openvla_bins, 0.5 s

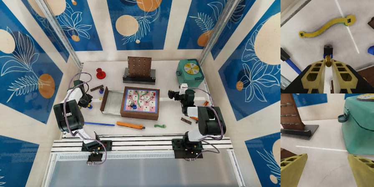R 278 -23 1028, -21 -55 81, 98 -9 20, 93. L -400 81 1014, -11 40 91, 51 -76 40, 13. Camera 973, -1 -50 -87

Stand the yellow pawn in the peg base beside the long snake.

128 128 128 128 128 128 255 129 129 130 125 130 128 0
